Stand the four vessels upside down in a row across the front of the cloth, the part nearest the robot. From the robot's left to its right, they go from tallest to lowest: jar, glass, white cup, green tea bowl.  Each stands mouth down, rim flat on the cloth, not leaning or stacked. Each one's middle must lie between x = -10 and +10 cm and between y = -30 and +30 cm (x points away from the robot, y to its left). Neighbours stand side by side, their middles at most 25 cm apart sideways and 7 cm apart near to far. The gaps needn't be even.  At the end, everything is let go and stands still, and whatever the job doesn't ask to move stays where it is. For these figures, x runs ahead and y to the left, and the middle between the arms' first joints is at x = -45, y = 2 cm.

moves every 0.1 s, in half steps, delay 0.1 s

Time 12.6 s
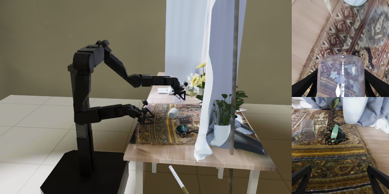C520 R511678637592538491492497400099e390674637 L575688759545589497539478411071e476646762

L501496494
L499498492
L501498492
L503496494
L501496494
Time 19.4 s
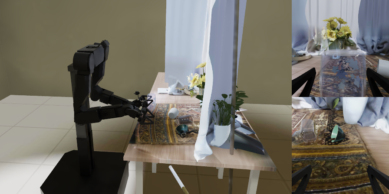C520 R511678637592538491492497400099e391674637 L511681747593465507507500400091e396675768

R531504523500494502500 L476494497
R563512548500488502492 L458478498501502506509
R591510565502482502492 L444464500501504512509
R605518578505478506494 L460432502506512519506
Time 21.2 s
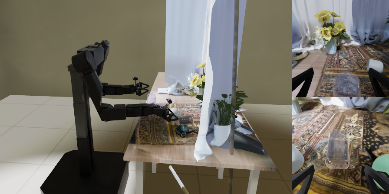C520 R550685665587544523525499403090e432668637 L503660749599492494495504400099e386669783

R505496506
hold
hold
hold
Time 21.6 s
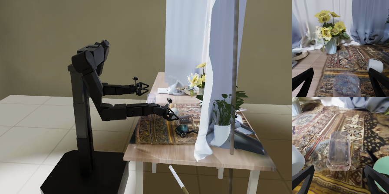C520 R550685666587544523526500403090e434667638 L503660749599492494495504400099e386669783

hold
R531530509500504500500
R560558516500508500500
R565570523501506506500
R550566519501502508500
R530552503499500508491
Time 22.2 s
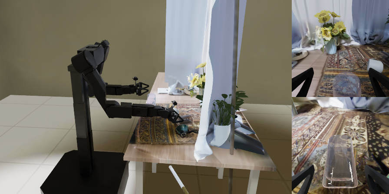C520 R562693670589541521523500403090e444663642 L503660749599492494495504400099e386669783

R518538496497500506491
R506518497
R500510500
R498504500500500502464
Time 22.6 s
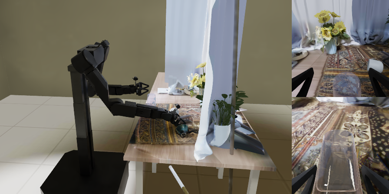C520 R565697670588544520523500403080e449660642 L503660749599492494495504400099e386669783

R498502500500502502464
R500500498500502500477
R500500500500500500483
R500500498500500500483
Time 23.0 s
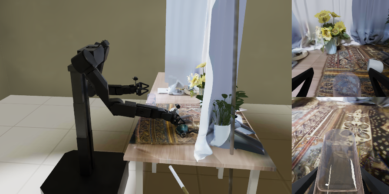C520 R565697670587544520522500403062e449660643 L503660749599492494495504400099e386669783

R500500496500502500483
R500460496
R498420500
R502424500501500492490e491504487
R506448497503500488490e497500486
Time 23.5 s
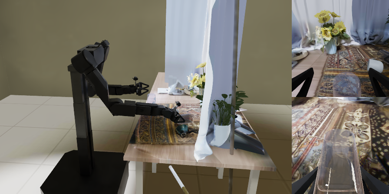C520 R565689671587546520522501402062e448660643 L503660749599492494495504400099e386669783

R499488494
R497498488
R497498490
R497498492
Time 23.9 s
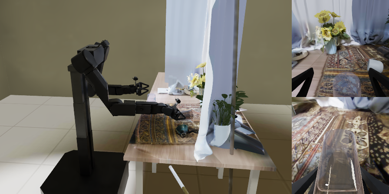C520 R565688671587545520523500403062e448660642 L503660749599492494495504400099e386669783

R499494494
R500494498
R498496500
hold
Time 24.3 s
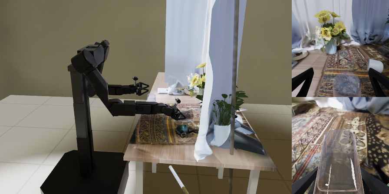C520 R565687670588544520522499403062e448660641 L503660749599492494495504400099e386669783

hold
hold
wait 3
R489492509503500508490
R480486516504500516490
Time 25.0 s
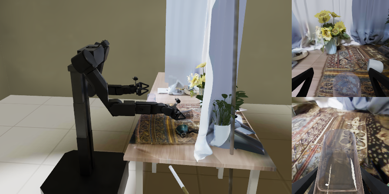C520 R564688670586548520522501403062e447661642 L503660749599492494495504400099e386669783

R458460539507498525490
R439440555512498537490
R431416575516498539490
R434408579516498541490e510498539
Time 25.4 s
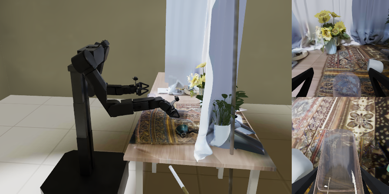C520 R553685675570568521521509403062e444663644 L503660749599492494495504400099e386669783

R435416575516498541490e523488530
R435428567508494541490
R443434566507496544490
R451434573504498542490
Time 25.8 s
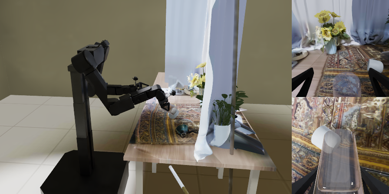C520 R535676686539588527514524404062e448661647 L503660749599492494495504400099e386669783

R455458569498500542490e651334344
R448494520471496547490e652310358
R442522500466502558490e627320430
R445530516467502554490
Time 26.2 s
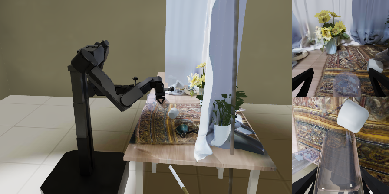C520 R523670700508594532504532405062e467641635 L503660749599492494495504400099e386669783

R461526532471504547490
R466526536477510547490e558410572
R473526533472512541490
R475528531474514543490
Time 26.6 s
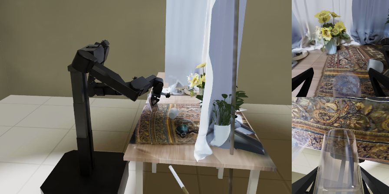C520 R509677707470594517493515401062e480621641 L503660749599492494495504400099e386669783

R479538528478516537490
R488546521477516527490
R501536510486514516490
R522526498490506499490
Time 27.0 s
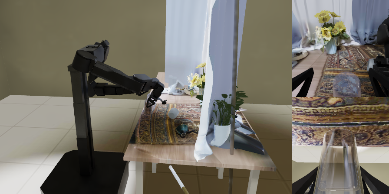C520 R500686714447584509484500401062e484614657 L503660749599492494495504400099e386669783

R522516496498506496490e504482520
R514520495498506498490e504482520
R519512492494500497490
R523514492495504494490
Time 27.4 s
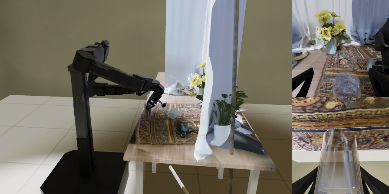C520 R500689714446584509483499401062e485613661 L503660749599492494495504400099e386669783

R519512490495506494490
R515510490496504496490e503492508
R515510490496504496490e501492510
R515510486493504495490
